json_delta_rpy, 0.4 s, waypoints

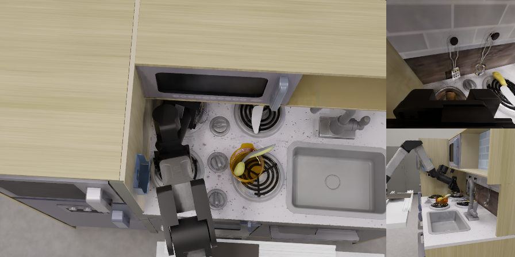R 541 75 52, 89 -21 -40, -24 -97 -2, 24. Camera 91 35 1475, 26 1 -97, 6 -100 0

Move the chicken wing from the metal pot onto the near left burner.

{"arm": {"position": {"x": -0.1, "y": -0.5, "z": 1.6}, "rotation": {"roll": -1.4, "pitch": -1.4, "yaw": 1.2}, "grip": 0.28}}
